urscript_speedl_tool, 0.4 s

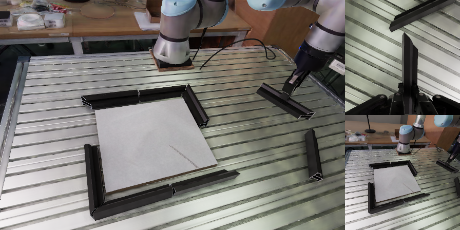R 402 385 493, 1 100 0, -72 1 -70, 15. Camera 494, 9 72 69, 99 -13 0

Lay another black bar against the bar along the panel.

speedl(in_tool([-0.009, 0.275, 0.008, 0.00, 0.00, 0.51]), a=5)
rq_move(255)
